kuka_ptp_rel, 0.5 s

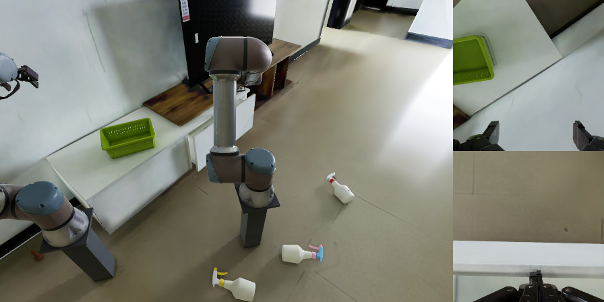R joints 77 -57 96 -129 -90 -51, 650 -397 437, 0 0 -100, -62 78 0, 1. L joints 72 -127 112 -103 -81 -16, 373 447 846, 49 1 -87, -1 100 1, 88. Camera -603 -117 1314, 70 -16 -69, -22 -98 0

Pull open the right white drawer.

R: PTP_REL {A1 0.53, A2 2.30, A3 -0.56, A4 -1.72, A5 0.00, A6 0.53}
R: GRIP(0.3)
